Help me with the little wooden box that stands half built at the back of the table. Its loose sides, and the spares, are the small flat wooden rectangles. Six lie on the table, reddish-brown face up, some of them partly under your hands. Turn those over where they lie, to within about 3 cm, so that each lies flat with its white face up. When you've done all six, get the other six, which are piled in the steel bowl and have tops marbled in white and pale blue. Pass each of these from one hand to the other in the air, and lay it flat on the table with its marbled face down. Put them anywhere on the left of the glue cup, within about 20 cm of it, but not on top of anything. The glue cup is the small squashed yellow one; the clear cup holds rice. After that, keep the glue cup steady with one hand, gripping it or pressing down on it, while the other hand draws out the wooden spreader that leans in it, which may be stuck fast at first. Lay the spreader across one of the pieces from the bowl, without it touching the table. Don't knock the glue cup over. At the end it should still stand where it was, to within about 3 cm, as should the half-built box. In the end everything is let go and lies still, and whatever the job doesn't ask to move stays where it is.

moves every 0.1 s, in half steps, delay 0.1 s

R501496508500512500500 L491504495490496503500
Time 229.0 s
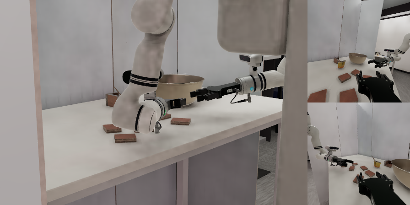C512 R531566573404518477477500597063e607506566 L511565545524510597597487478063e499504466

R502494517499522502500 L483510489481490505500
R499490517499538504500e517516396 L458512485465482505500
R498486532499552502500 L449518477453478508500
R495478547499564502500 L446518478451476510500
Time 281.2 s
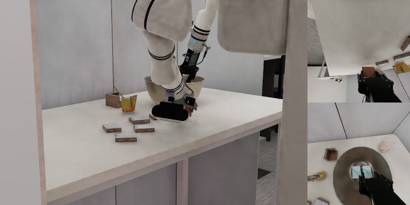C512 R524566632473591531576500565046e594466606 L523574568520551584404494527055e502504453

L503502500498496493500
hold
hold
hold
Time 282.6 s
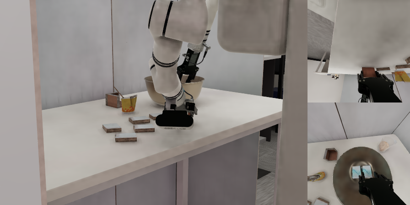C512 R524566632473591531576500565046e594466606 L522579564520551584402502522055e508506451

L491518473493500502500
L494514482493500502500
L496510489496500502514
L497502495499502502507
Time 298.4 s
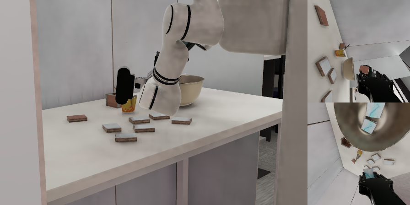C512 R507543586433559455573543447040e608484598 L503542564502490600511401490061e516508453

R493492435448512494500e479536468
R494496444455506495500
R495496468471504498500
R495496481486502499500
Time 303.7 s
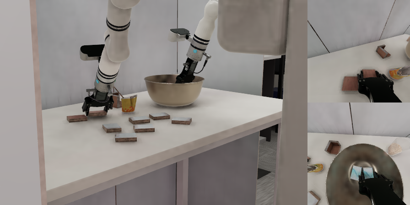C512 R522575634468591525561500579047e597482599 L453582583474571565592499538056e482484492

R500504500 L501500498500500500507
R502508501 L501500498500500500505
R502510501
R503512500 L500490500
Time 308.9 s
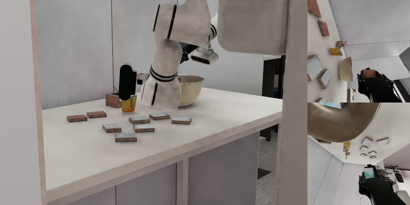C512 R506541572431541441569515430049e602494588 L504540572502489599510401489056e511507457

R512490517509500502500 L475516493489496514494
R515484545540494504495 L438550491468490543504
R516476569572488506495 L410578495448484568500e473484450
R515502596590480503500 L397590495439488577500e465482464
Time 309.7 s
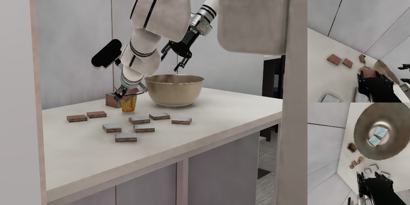C512 R511546598442579479582556486052e608485597 L476565571484545588574447541056e498502453

R506566595585452473500e448492507 L428556504444520550500e400444584
R505574583578450463500 L433544503455520541500
R503576579575450457500 L441532504464518533500
R498556557556460465500 L465526503478510518500
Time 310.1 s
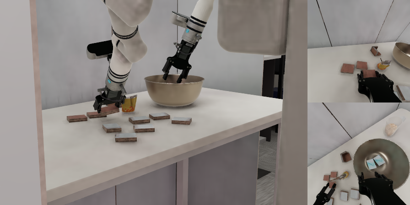C512 R514562617464592515586526545052e597483598 L463577571476568569591490541056e483494467

R495542532538470474500 L479520504488506511500
R495522516518486487500 L494520501495502503500
R494506501504496495500 L503514502
R498498503 L504508501
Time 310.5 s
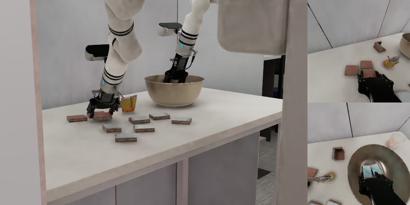C512 R514570623475592531578500562052e587483596 L458581572473572565592500538056e480490475

hold
R500498503
R500498503
hold
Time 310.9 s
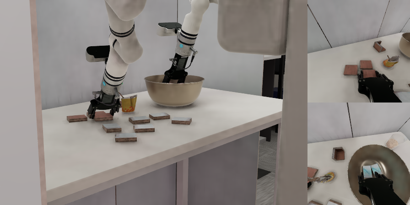C512 R514570623475592531578500562052e587483596 L459582572474572565592500538056e481491475

hold
hold
R497504508 L498500499500500500514
R492508514 L498500499500500500507
R487516513 L498500499500500500505
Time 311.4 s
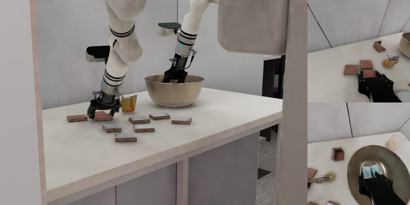C512 R514570624475592532578500562052e586483596 L459582572474572565592499538059e481491475

R484524510
R489526504 L501490498
R493524499 L501480498
R497520498 L519462495517492488500
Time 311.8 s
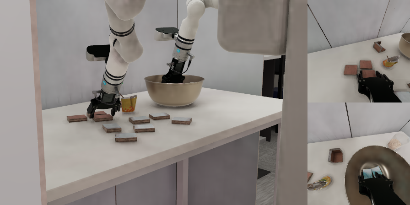C512 R512574627475592532579500562052e583483594 L459581572474572565592499538061e481491473

R498518496 L536450493533484478500
R498514496 L554450484543482465500
R500510497 L567450484549480457500
R498506499502500501494 L571450482550482453500
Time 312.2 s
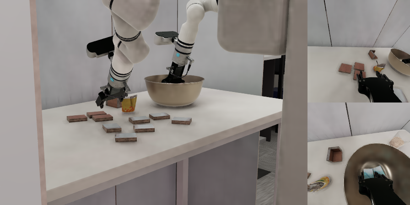C512 R511578626475592531579500562052e582485592 L470568571479555581583466544061e491498457

R500504500502500501494 L572450483550486450500
R501504498500500500488 L567448487547490451500
R501502498500500500488 L566450488546494449500
R501490498500500500488 L563450489541498451500
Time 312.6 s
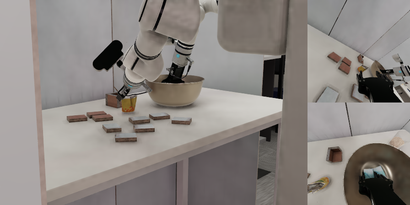C512 R511578627475591532579500562042e582485592 L483559568488533594564430533061e505504447

R500478497497500500488 L558450488537500453500
R501444496479516517494 L556454491535504456500
R499412489459532532494 L552458493532506459500e520510516
R507400478443544536494 L545460495529506464500e515508520
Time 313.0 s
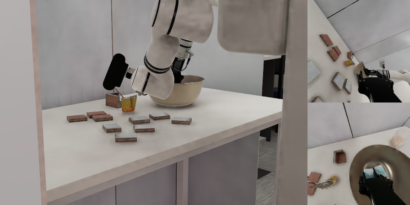C512 R509570623468592523582515555040e587483595 L494550566496509599535407510061e510505446

R506400457429550538504e580504512 L542462495525508469500
R501414432423548533500e561518495 L534472496520508475500
R501436409418544526500 L528474500516506480500
R495454394417538518500 L519482502511504486500
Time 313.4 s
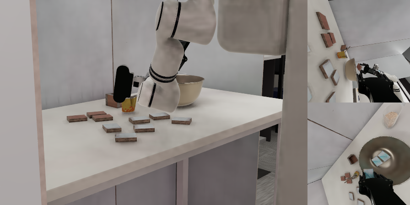C512 R509549613447584491584554506040e600484598 L502544564501494600515401494061e512507450

R494466393418534514500 L512488502508502493500
R491478393420528508500 L506494502
R493486400423524503500 L503496502
R491490408432518499500 Le486496499
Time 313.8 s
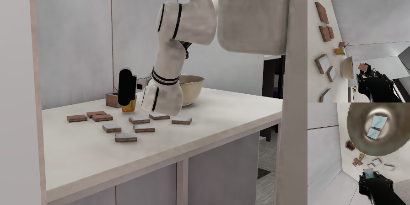C512 R507542592434564461575548454040e604490593 L504542564502490599510401489061e512507452

R492496417438514497500 L499496502e484496498
R492498433448510497500
R495500445458506498500
R496498466474504497500
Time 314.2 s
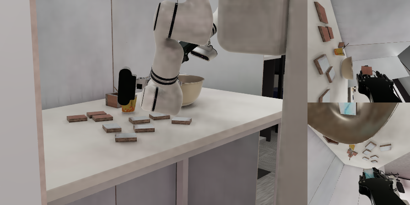C512 R506542575431544443570520431040e601495587 L504542564502489599510401489061e511507453

R495498481486502499500
R496498492494500501500
R498498496
hold
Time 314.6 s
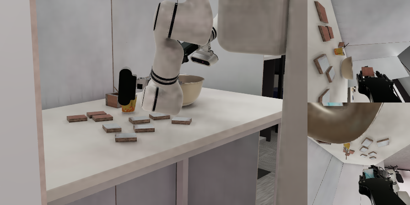C512 R506542573431541441569516430040e600496586 L504541564502489599509401489061e511507453

hold
hold
L501498508
L502496514499500502500
L503492525
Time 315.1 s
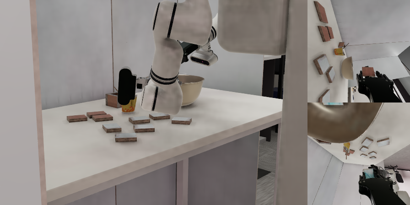C512 R505542573431541441569516430040e600496586 L504541565502490599510401489061e511507453

L503494531499500502500
L503494531
L502494527
L501496518
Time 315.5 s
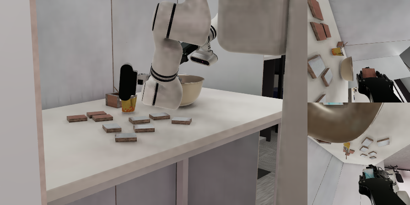C512 R505542573431541441569516430040e600496586 L504540571502490600511401490061e510507455

L501498511
L501500506500498500494
L500500503500498500494e487498500
L500500500500500497488e486496499
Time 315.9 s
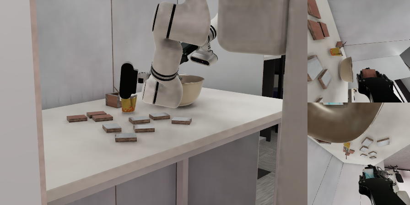C512 R505542573431541441569516430040e600496586 L505540572501490600512401490058e510507456

L498500499498500499488
R502500501500500500517 L500500500500500500494
R502502501500500500517 L500500500500500500494
R509500515507500501512 L489506494495498506494
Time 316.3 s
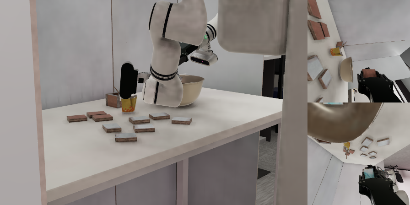C512 R505542573431541441569516430054e601495587 L504540572501491600511401491056e509507455

R516496525512498502500 L479514488490496513504
R526504567548490507489 L452550477468490543500
R531510602581480514494 L434576473448486568500
R536526626595472512493 L421590468439490574500
